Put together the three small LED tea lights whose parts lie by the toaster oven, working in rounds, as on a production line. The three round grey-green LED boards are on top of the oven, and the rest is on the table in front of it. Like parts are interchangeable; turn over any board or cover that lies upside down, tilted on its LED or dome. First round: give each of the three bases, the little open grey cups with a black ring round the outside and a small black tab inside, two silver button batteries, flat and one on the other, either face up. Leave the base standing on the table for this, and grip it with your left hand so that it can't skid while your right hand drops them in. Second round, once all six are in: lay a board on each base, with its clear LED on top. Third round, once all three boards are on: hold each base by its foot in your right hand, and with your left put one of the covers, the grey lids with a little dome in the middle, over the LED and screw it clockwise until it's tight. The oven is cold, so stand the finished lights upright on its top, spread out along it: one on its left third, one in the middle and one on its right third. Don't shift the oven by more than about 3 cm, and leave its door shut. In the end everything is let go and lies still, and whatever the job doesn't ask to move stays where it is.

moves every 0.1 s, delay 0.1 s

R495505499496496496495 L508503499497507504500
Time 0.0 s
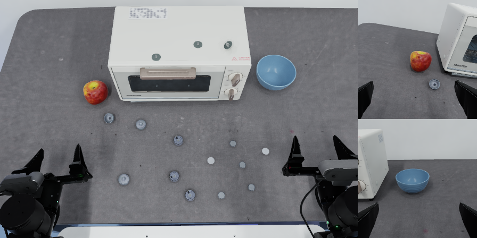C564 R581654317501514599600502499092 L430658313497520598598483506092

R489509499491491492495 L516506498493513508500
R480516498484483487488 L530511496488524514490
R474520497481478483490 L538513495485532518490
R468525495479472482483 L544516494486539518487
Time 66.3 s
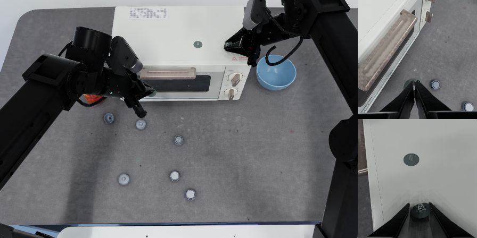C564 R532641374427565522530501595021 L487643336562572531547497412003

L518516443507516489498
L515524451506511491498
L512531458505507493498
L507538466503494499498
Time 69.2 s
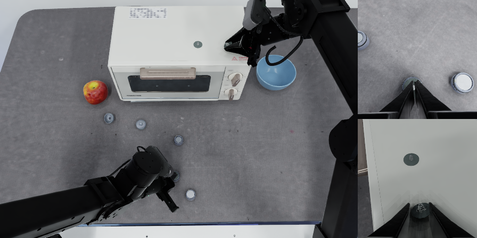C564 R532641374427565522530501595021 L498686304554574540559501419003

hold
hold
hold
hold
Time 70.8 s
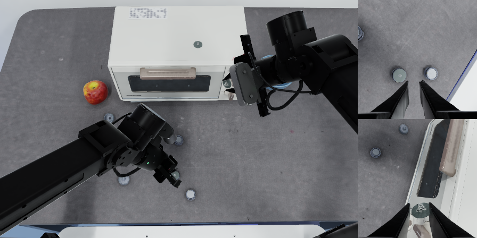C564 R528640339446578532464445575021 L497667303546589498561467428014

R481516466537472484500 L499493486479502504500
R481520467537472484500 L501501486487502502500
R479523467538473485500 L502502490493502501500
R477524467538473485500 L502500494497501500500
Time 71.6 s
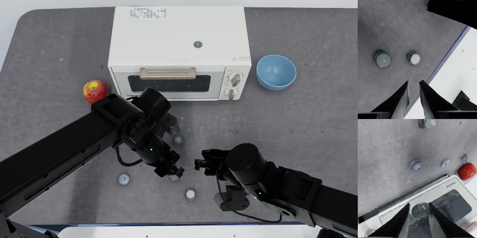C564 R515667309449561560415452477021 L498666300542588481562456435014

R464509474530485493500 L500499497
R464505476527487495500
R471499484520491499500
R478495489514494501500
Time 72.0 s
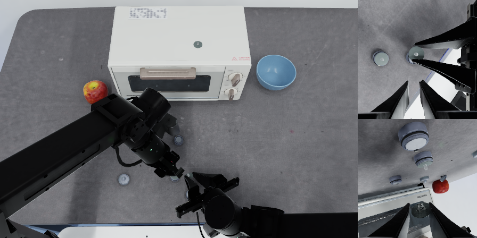C564 R505675299445548568417476450021 L498665299543588479562455436014

R486492495507496503500
R491492497503497503500
R494492498501498503500
R495493498501498503500
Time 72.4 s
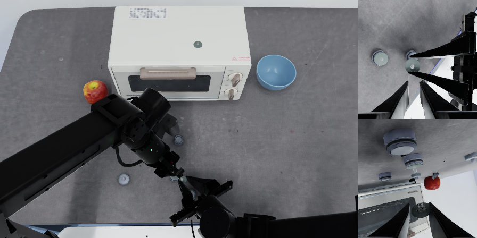C564 R503675298444544570418479447021 L498665299543588479562455436014

R495494498500498503500
R494494498500498503500
R495495497500498503500
R496496498
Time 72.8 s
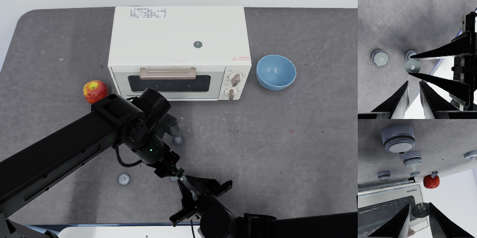C564 R503674298443543570418478447021 L498665299543588479562455436014

R498498499
hold
hold
hold
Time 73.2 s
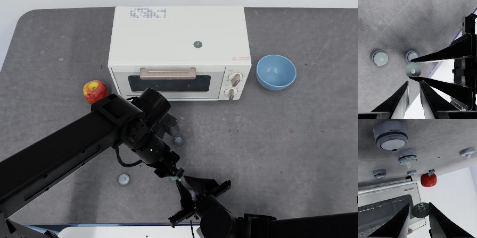C564 R502673298441542569419476446021 L498665299543588479562455435014

L504507499
L508514498
L509517498
L509516498
L507513499
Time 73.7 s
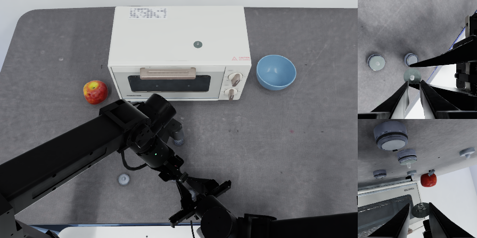C564 R502673298441542569419476446021 L501670298543588479561455435014

L506512499
L503507501
L501504501
L500502502500499501486
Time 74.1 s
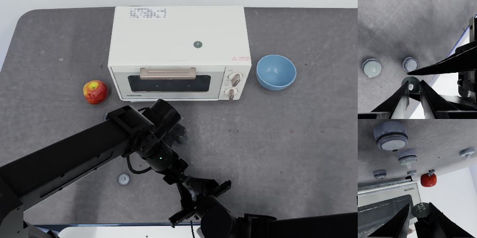C564 R502673298441542569419476446021 L502673297543588479561454435014

L499502502500499501486
hold
hold
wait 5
R499500500500500500514
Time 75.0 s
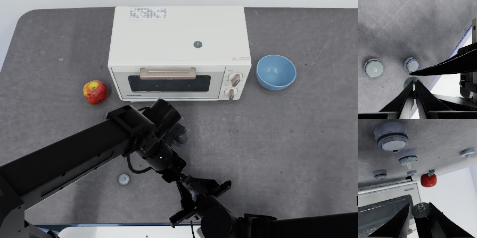C564 R502673298441542569419476446021 L502673298542588479562455435004

R500500500500500500511
R500499500500500500506
hold
hold
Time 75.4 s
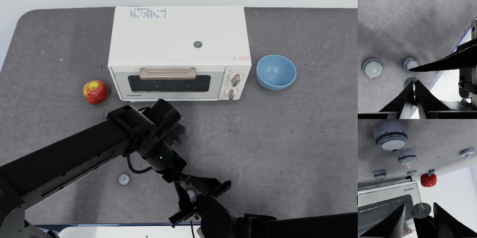C564 R502673298441542569419476446032 L502673297543588479562454436004

hold
R504498495
R509494489
R512494487
R512496489
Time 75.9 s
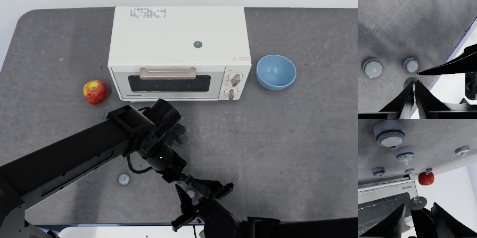C564 R504671294440541568420476444032 L502673298543588479562455436004

R508499494 L496494507
R505500499 L493488513
R506497510495504502500 L491494522509501501497
R509492520490506504500 L491504526517502503497
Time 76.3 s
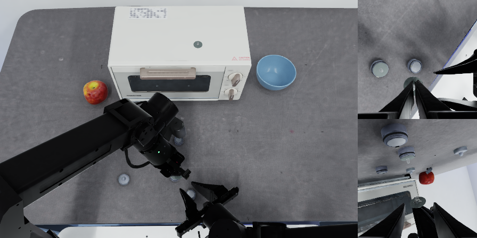C564 R506670294441542569419475446032 L500671302542589482562457434004

R513484531483509507500 L492515536523503504497
R516480537477510510500 L492521545525503503497
R521475536473512511495 L492523546527503503497
R524473531471512512495 L493521545528503503497
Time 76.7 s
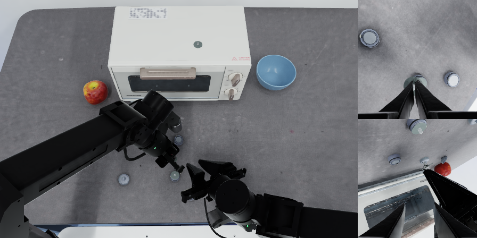C564 R511660309445552566417454468031 L495679316536593508562483423004

R525471530468515514495 L497513535522502502497
R523470530465517515500 L500508526516501501497
R518472535465518516500 L501503514508501500497
R513474540467518516500 L501500507503500500497
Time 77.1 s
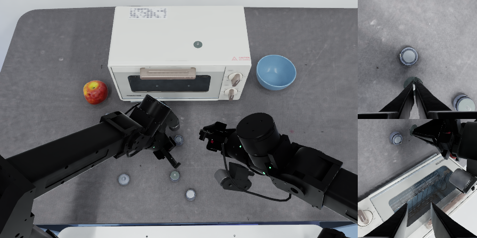C564 R519647322447564557424435502026 L494683325534591525560500420004

R507485534469521517500 L501499503
R502493527471524519500 L501499502
R499496524472527520495 L501499502
R498495527473530521495 L501499501
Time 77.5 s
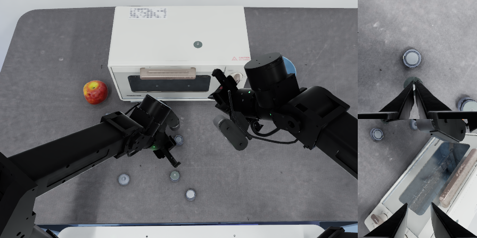C564 R521640338448572546450431552024 L494683326534590526559501420004

R498494531473531521500 L501499501
R498494534472531521500
R497495535472531521500
R497495535472531521500
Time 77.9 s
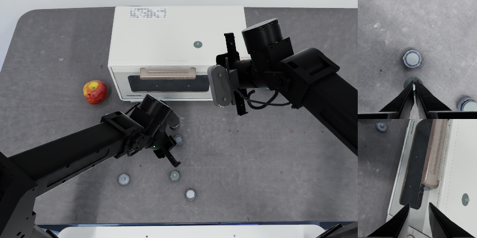C564 R520637352448574543493446584022 L494683326534590527559502420004

R497495536472531521495
R497496536472531520495
R497497532474529518500
R497498528476526517500
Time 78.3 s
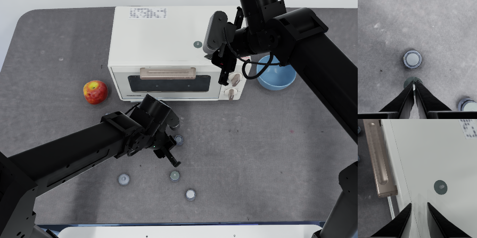C564 R518635367447575540537478590017 L494683326534590527560502420004

R498499520481519513500
R499501513486514509500
R499503504492507505500
R499502500496503502500
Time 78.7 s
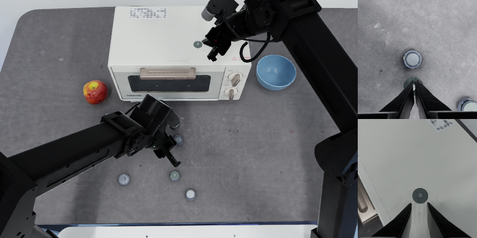C564 R518634373446575538556498583017 L494683326534590527560502420004

R499502500
R499502501
R499503501
R499503501
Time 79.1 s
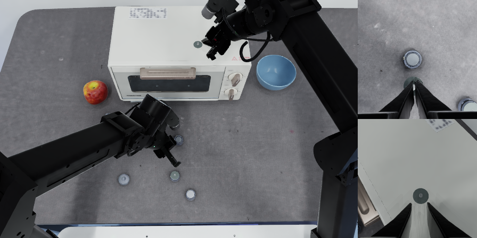C564 R517634373446575538557499582017 L494683326534590527560502420004

hold
hold
hold
hold
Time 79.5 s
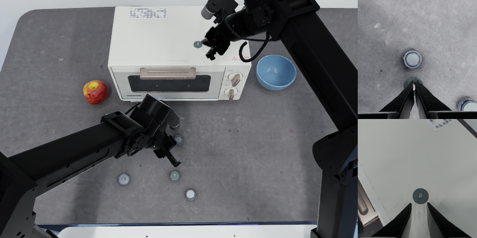C564 R517634373446575537557500582017 L494683326534590527560502420004

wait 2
R495508504 L506503505
R489515508 L513505509
R487517509 L515508511
R489515508 L515509509
R495507506 L510509507
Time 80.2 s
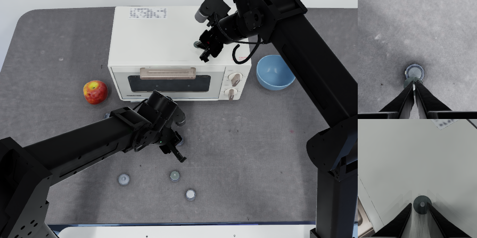C564 R513640376445576536556501583017 L499685330534590527560502420004

R498503504 L506508503
R500500502501500500482 L503506501
R500500501501500500482 L502503500
R500500501501500500495
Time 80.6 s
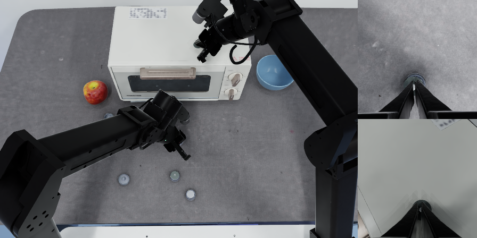C564 R513640376445575536556501583003 L500687331534590527560502420004

hold
hold
hold
hold
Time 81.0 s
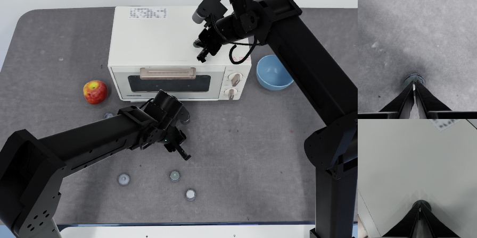C564 R513640377445575537556501583003 L501687331534590527560502420004

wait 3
R503491495 L500500500500501500514
R507481491501500499497 L500500500501501500511
R510480480508491494497 L495491500500500499507
R511482472515482490497 L489482500
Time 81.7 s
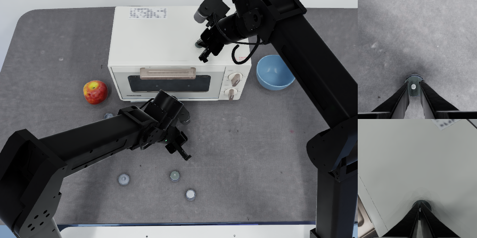C564 R515636372446576537554497584003 L501687331534590527560502420013

R509489464522474485497 L478480502502500497500
R505494461526470483497 L470484505504500495500
R502495461527468482497 L459489509505501493509
R501495463528467482497 L453489513506501491509
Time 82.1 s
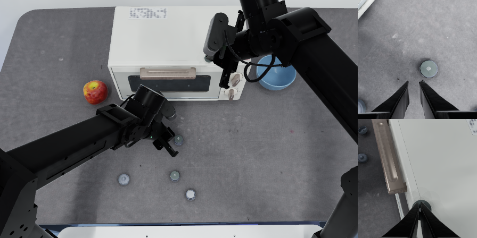C564 R520634357448576539518465592003 L489680333538587532561502421017

R500498463528467482497 L446493516507501490509
R499500463528467482497 L444497516507502490505
R499501466528468481497 L443503515508503489509
R499502468528468481497 L444506515510503487507
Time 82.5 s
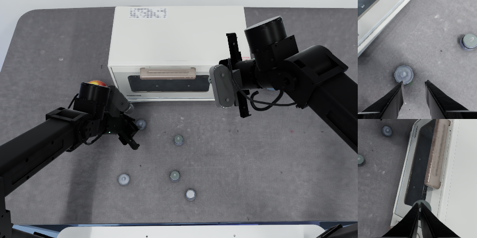C564 R521635343448574542476440576003 L468679339546580539564501423027

R498507467527469481497 L450509514510503488508
R497511465527469481497 L456509512509503489506
R495517467512487493497 L471506508507504492505
R494521469497505505497 L481503505506503494500
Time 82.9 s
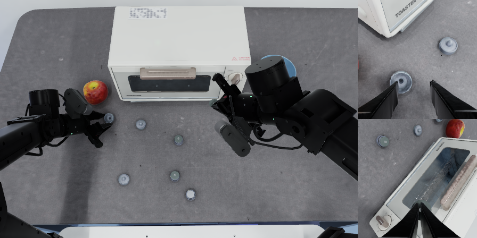C564 R521641328448572545438432538003 L446685344556568547565499424038

R494524471484520515497 L494499502504503496500
R494525471478528520497 L500498500502502498500
R492528470475532522497 L502497499
R491530467474533522497 L503498498
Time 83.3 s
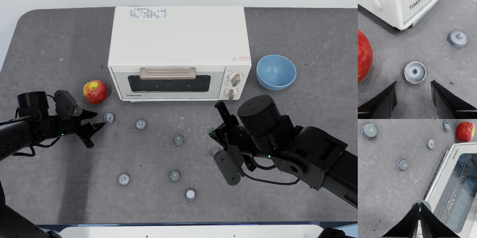C564 R520654315448574542465436569003 L444685345557566548564501423039

R491532466474533522497 L503498498
R491532466474534523497 L502498498
R490532467475535523497 L502499498
R490531467475535523497
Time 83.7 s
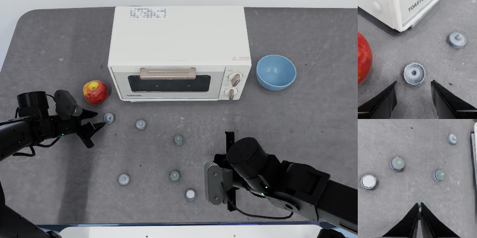C564 R518669300448576539511460591003 L444684345558565548563501423039

R490527470476534521497
R490525472477532520497
R491517481484525516497
R494510488489518512497
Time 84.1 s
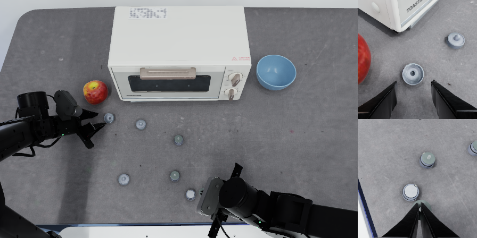C564 R516680289447576537545489588003 L444684345559565548563500422039

R494501497495510509497
R496497500498505505497
R496495502500502503497
R497496502
